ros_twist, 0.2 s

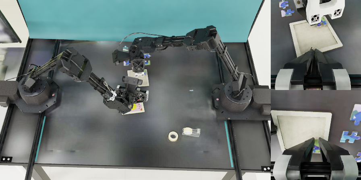R 168 -9 20, 0 -2 -100, 99 17 -1, 7. L 81 -1 16, 88 -18 -43, -19 -98 2, 0. Camera -773 -23 1254, 56 1 -83, 3 -100 0

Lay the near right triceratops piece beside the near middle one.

right_twist: {linear: {x: 0.002, y: -0.003, z: -0.006}, angular: {x: 0.00, y: 0.00, z: 0.00}}
right_gripper: {position: 0.000}
left_twist: {linear: {x: 0.000, y: 0.000, z: 0.000}, angular: {x: 0.00, y: 0.00, z: 0.00}}
left_gripper: {position: 0.000}
